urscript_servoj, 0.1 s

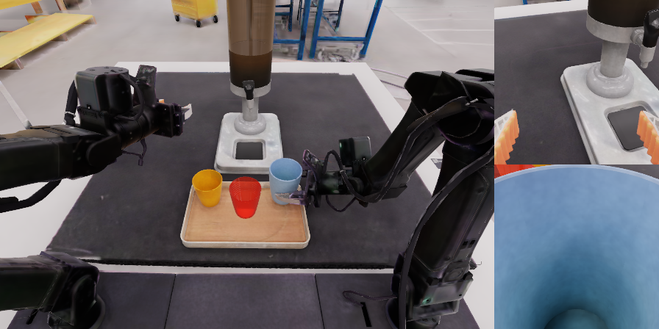R joints 13 106 26 37 -57 -40, 294 -97 63, 27 89 -36, 96 -29 2, 73. L joints -19 63 33 15 -2 -1, 357 158 251, 91 -31 -26, -32 -95 2, 65. Camera -138 -6 545, 72 0 -69, 0 -100 0
servoj([0.2218, 1.8479, 0.4487, 0.6435, -1.0030, -0.6899]) # right
rq_move(47) # right
servoj([-0.3379, 1.0911, 0.5792, 0.2625, -0.0310, -0.0215]) # left
rq_move(70) # left

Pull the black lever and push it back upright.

servoj([0.2119, 1.8967, 0.4417, 0.6868, -1.0584, -0.7024]) # right
rq_move(68) # right
servoj([-0.3143, 1.0324, 0.5260, 0.2509, 0.0231, 0.0104]) # left
rq_move(67) # left
